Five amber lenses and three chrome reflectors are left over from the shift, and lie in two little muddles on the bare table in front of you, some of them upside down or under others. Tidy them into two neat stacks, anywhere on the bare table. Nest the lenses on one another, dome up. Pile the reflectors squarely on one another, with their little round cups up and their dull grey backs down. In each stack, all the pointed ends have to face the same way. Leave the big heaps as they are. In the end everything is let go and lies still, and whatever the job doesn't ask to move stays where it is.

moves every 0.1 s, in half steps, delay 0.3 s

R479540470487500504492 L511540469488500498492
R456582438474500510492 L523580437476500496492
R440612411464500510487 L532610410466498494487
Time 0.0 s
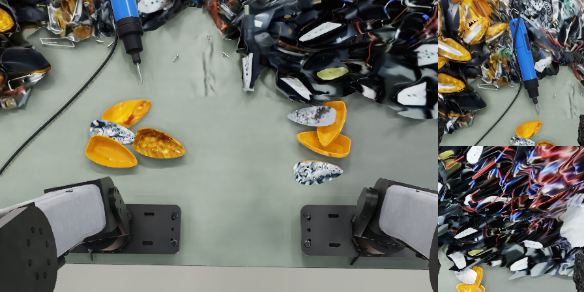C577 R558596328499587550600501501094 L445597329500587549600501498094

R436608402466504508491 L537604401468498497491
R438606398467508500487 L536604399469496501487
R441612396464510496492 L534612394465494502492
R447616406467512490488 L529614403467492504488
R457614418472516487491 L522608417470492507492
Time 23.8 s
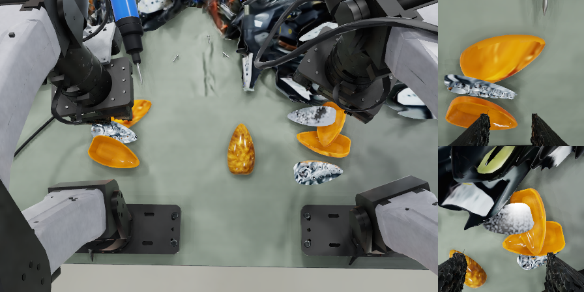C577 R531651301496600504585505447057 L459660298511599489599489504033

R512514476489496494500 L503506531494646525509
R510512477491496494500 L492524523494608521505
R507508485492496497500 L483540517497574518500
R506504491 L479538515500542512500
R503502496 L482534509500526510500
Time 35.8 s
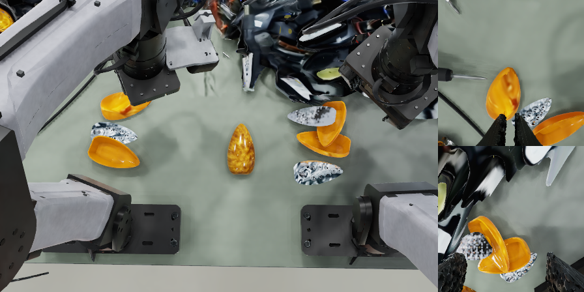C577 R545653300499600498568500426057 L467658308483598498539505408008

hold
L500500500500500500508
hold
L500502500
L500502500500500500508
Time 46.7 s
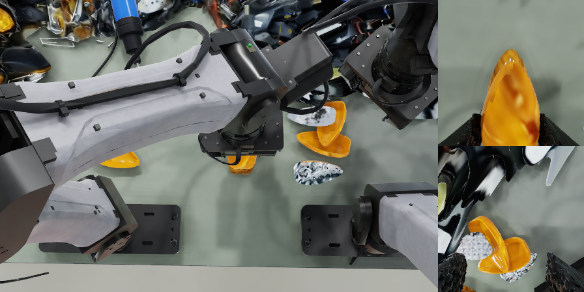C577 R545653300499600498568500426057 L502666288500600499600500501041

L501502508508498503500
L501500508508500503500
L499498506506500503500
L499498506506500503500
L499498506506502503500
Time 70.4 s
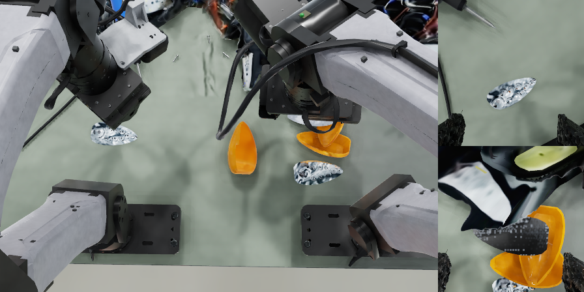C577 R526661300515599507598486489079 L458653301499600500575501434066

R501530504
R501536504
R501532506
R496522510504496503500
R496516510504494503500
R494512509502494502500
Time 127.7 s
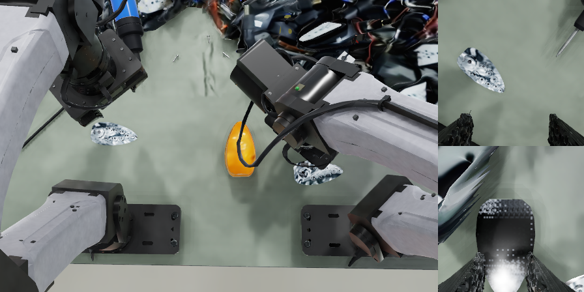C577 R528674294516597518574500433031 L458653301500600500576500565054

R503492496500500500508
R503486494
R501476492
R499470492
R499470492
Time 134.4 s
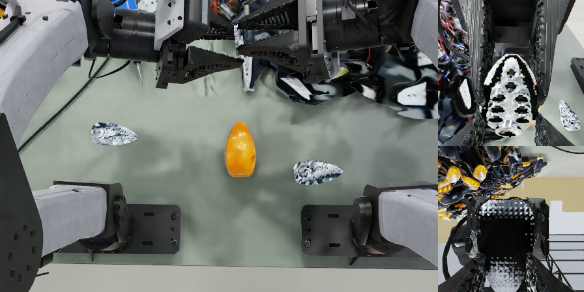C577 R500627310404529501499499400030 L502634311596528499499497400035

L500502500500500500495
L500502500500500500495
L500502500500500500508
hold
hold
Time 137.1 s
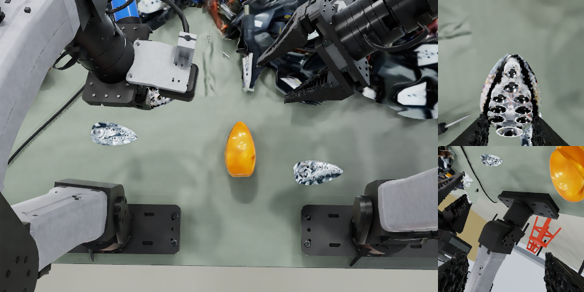C577 R511635300422555471560552439055 L470652302523597489485493401032

R540566470585376478500 L437538522531490546500
R540566479583374480500 L464518530526490525500
R537564484581372479500 L477504527520492516500
R538560490576372481500 L484494522512494512500
R536558494575370478500 L486494512508496510500
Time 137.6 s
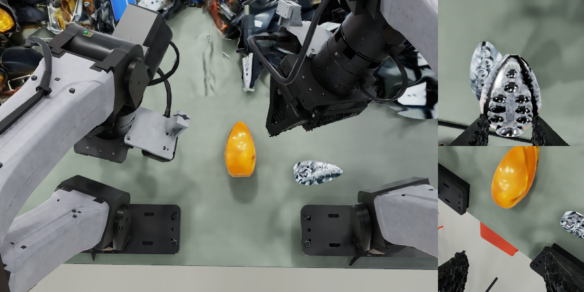C577 R516643288457582464581553524055 L451666292466594499484493401032

R531560499571376478500 L485494506505496509500
R526560504565382477500 L485492504505496509500
R517558521549418484500 L487494502503496509500
R504556533536450490500 L490496500501496506500
R495536540527476497500 L494496499
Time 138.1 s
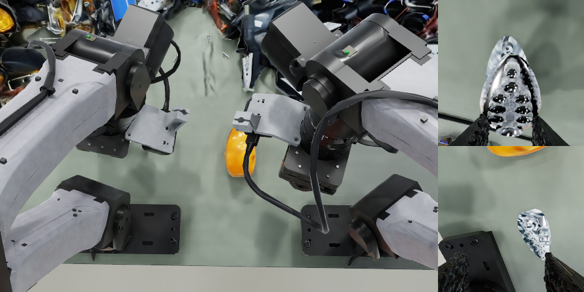C577 R523656277494598484525518595055 L449667295462592505486499401032

R486516536522486502500 L496498497
R482504531518492503500
R485502526514494502500
R488502522510494502500
R488502520510496502500
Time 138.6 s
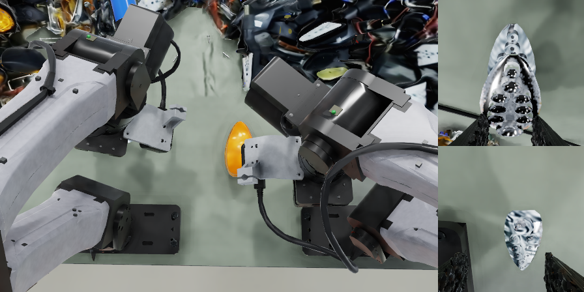C577 R526664276502600496498504600055 L448667296459591506488501401032

R491502517508496501500
R494502511
R497502506
hold
hold
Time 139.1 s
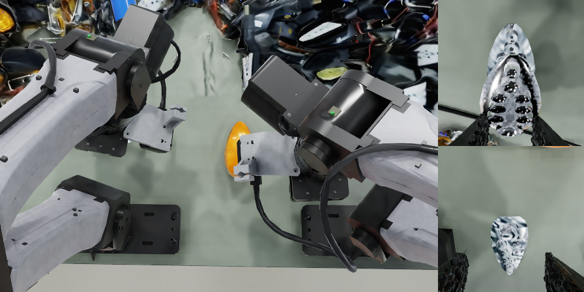C577 R524664279501600501496499600055 L448667295459591505488500401032

hold
hold
hold
L497508504
L493518507502496498500
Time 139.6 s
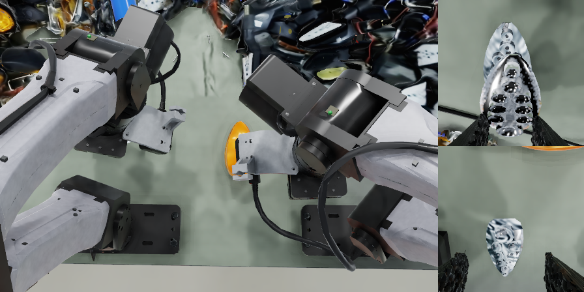C577 R524664280501600502495498600055 L448667295459591504488499401032

L493524507
L497526508
L501522506
L501518504
L501514504
L500514502
L500514500
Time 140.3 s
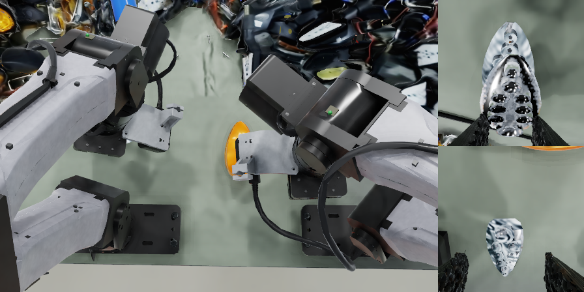C577 R524664280501600502495498600055 L447669295459591503491499400032

L500514500
L500514502
L501514504
L501512504
L502512502
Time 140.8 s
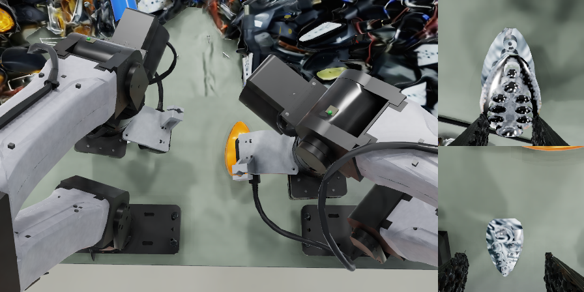C577 R524664280501600502495498600055 L447670295459591504491500400032

L500510502
L500510500
L500508502
L500504500
hold
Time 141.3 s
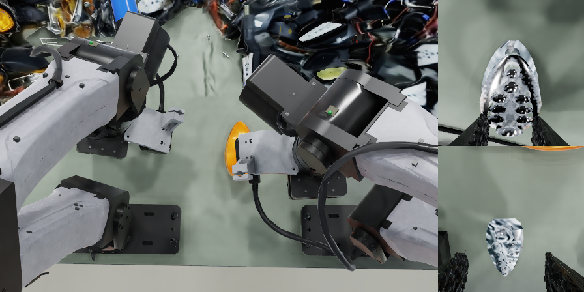C577 R524664280501600502495498600055 L447672295459591504490500400032

hold
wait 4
R504512499495500503500 L500504500500502500517
R506526499493500507500 L500504500500502500517
R504534501493500507500 L500496500500500500510
R489534504496498511500 L500490502
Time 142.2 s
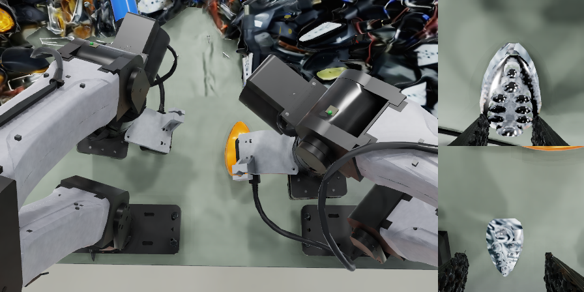C577 R524664280501600502495498600055 L447673295459591505490500401035

R478530508500496514500 L500472502
R476528512502498514500 L500454502
R477522514504498513500 L468444488502458490500
R477518514504500513500 L437442475503416480500
R478512512504500511500 L417448451505386472500
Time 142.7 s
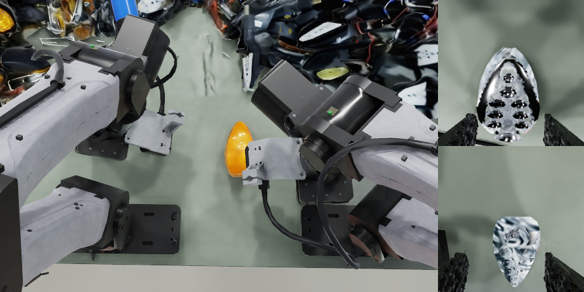C577 R528671278503600497495503600055 L447673295459591505489500401048

R480508511504500511500 L421452438507380469500
R480504511502500511500 L433452430514378468506
R482502509502502511500 L437448428522378469506
R482502509502502511500 L444446425529378473505
R482502509502500511500 L448444424534378477500
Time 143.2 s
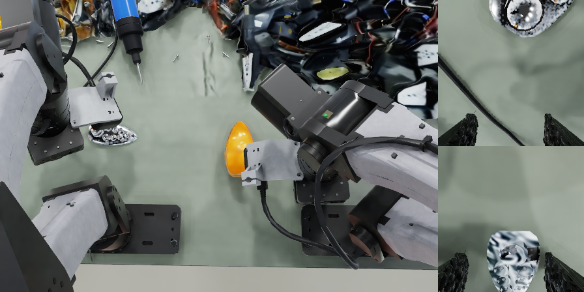C577 R527674279502600498494503600055 L429665288472595486552503414049

R482502509503500509500 L457442422537380484500
R485502506501500508500 L461442420539380488500
R485502506501500508500 L483456455530420491500
R485502506501500508500 L499472492522460492500
R485502506501500508500 L512482522515488493500
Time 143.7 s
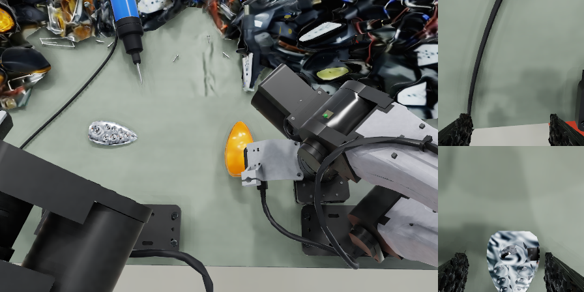C577 R527674279502600498494503600055 L414657267495599489599504488055

R485502506501500508500 L511484520511492494500
R485502506501500508500 L507482517509494495500
R485502506501500508500 L506482515507494497500
R485502506501500508500 L504484513506496499500
R485502506501500508500 L503490509
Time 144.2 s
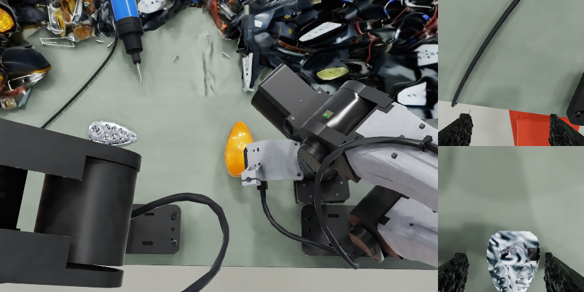C577 R527674279502600498494503600055 L412655262499600497599501514055

R485502506501500508500 L503496505
R485502506501500508500
R485502506501500508500
R485502506501500508500 L496498499
R485502506501500508500 L496498499
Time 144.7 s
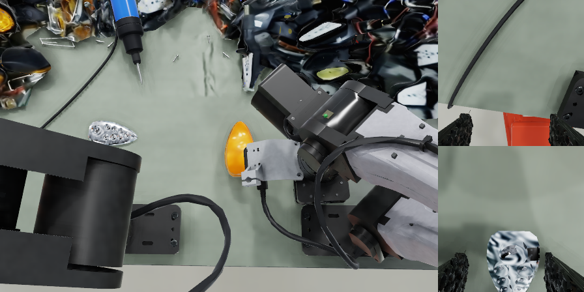C577 R527674279502600498494503600055 L413653263501600500599499516055

R485502506501500508500 L496498499
R485502506501500508500
R485502506501500508500
R485502506501500508500
R485502506501500508500
R485502506501500508500
R485502506501500508500
R485502506501500508500
R485502506501500508500
R493500503501500504500
R502500500500500500500
R500500500500500500495
R498500502500500502495
R500500502500500502495
R498500502500500502495
R498500502500500502495
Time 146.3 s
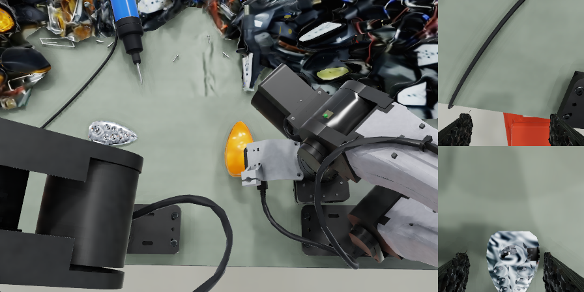C577 R527674279502600498494503600052 L413653263500600500599500516055

R498500502500500502495
R498500502500500502495
R498500502500500502495
R498500500500500502495
R498500500500500500495
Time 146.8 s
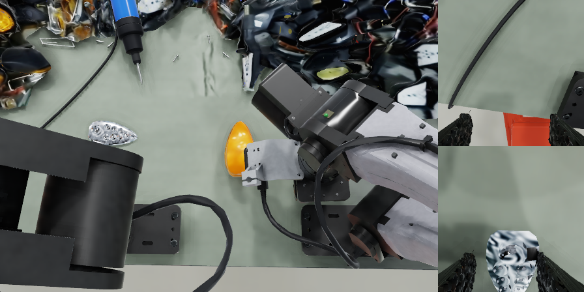C577 R527674279502600498494503600044 L413653263500600500599500516055

R498500500500500500495
R498500500500500500495
R498500500500500500495
R498498500500500500495
R500500500500502500495
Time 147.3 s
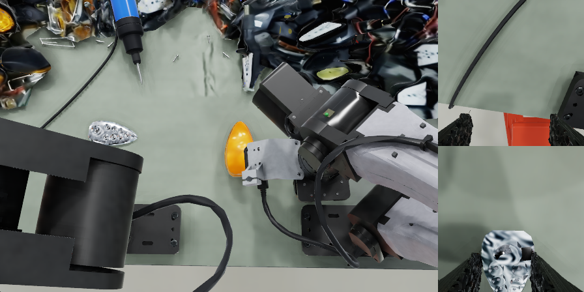C577 R527674279501600498494503600035 L413653263500600500599500516055

R500498500500502500495
R500500500500502500495
R500492500500500500508
R500482500
R500450500
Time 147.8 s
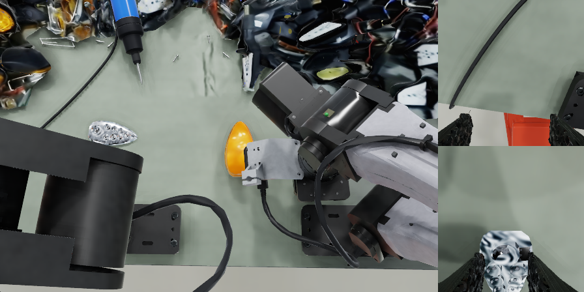C577 R527674279501600498494502600032 L413653264500600500599500516055

R498418500
R477404506502502502500
R465412502
R433442501494508497500
R406462506494514497500
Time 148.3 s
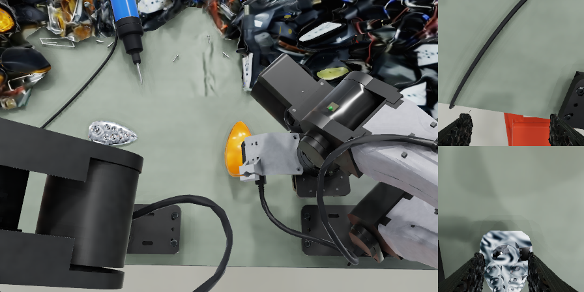C577 R525668281499600500494500600032 L413653263500600500599500516055

R377472517498518500500
R361476529501522506500
R345472540506522513500
R341474542507522515500
R339474539506520515500
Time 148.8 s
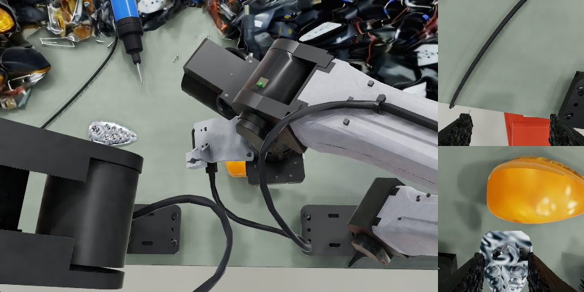C577 R508659282502600497493504600032 L413653263500600500599500516055

R339476537504520515500
R341476538504518513500
R346478534502518513500
R367488528501516508500
R391498520499514506500
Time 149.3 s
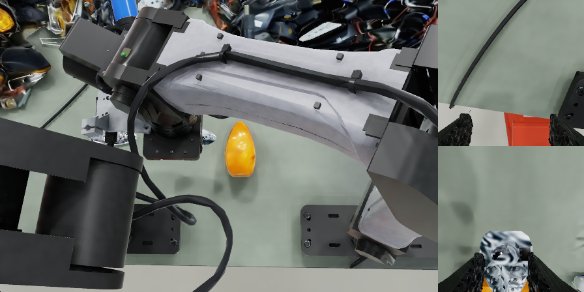C577 R478656290496600499502501600032 L413653263500600500599500516055

R431520510496512499500
R459534503496508497500
R482550499497506495500
R488556500
R488540500
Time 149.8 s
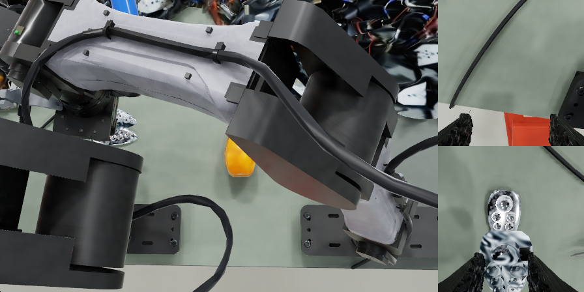C577 R453657296490599500508501600032 L413653263500600500599500516055

R490528500
R488514500
R490510500
R492510499
R494510499
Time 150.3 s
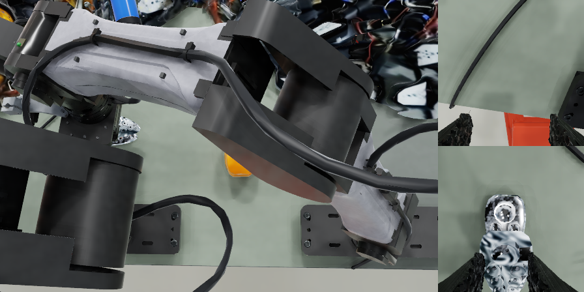C577 R453664295492600498510502599032 L413653263500600500599500516055

R496508499
R498508500
R500504500
hold
hold
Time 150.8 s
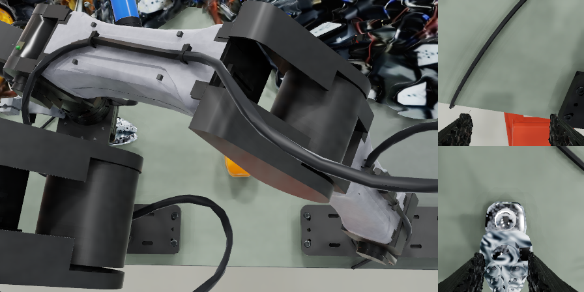C577 R452664295491600499510502599032 L413653263500600500599500516055

hold
R496502501
R490506500502498500500
R488510500
R486510502
R489506504
R491506507
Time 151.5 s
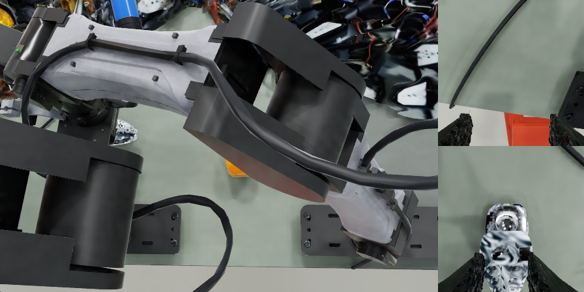C577 R451666295492600498510503599032 L413653263500600500599500516055

R493504507
R497504506
R499502504
hold
hold
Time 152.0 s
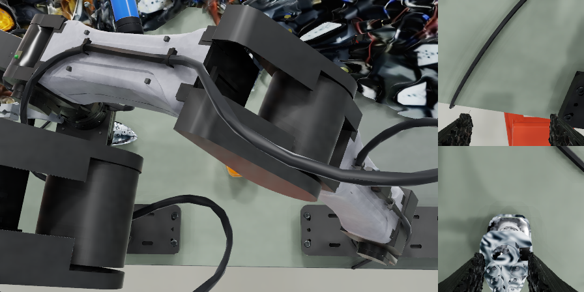C577 R450668295491600499510502599032 L413653263500600500599500516055

hold
R501504504
R501510504
R502512502
R502514502
R500512502
R499510504
R499506504
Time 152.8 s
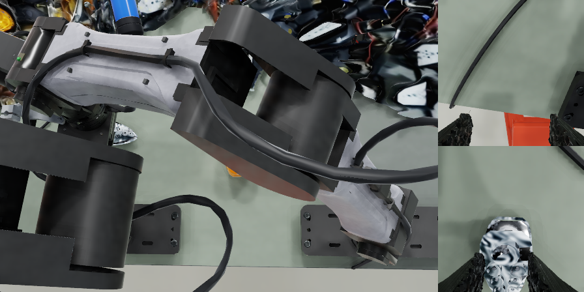C577 R450669295491600499510502599032 L413653263500600500599500516055

R500504502
hold
hold
hold
R502502502
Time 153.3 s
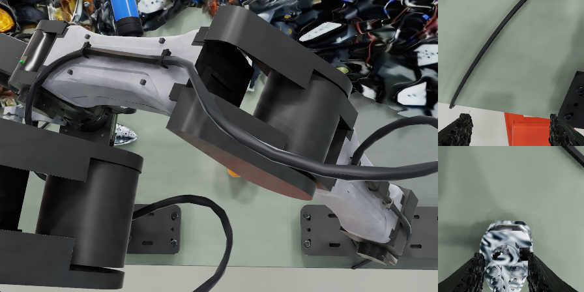C577 R450671295491600499510502599032 L413653263500600500599500516055

R501502504
R502502502500500500517
R502502502500500500517
R502502502500500500510
hold
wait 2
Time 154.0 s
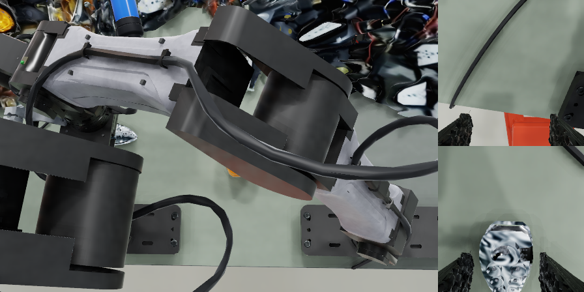C577 R450671295491600499510502599048 L413653263500600500599500516055

R502496502
R500492502
R500474500
R500456500
R500430502500504500500
R504408503498510500500
R530396501492548497508
R561392498485582491508
R589390499480618486511
R597384502480638486507
